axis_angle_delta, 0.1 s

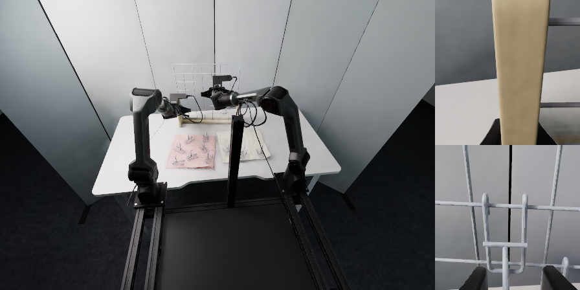R 472 -22 251, 95 -6 -29, -6 -100 2, 29. L 527 199 110, 86 -12 -49, -12 -99 1, 11. Camera -487 81 780, 71 -8 -70, -11 -99 0

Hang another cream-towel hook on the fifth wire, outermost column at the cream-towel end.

right position: -2.7 0.4 0.8; rotation: -0.17 -0.51 0.84 0.3; gripper: 3.0
left position: -0.1 -0.2 -0.1; rotation: 0.62 0.07 -0.78 0.5; gripper: 0.0
